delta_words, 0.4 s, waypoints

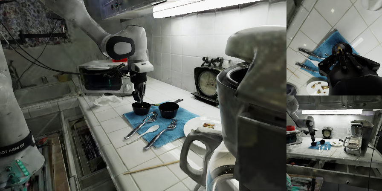R -38 324 724, -2 100 0, 29 1 96, 9. Camera 374, -3 36 93, 100 7 0

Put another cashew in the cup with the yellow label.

R right 5 down 16 away 6 tipright 1 close 7
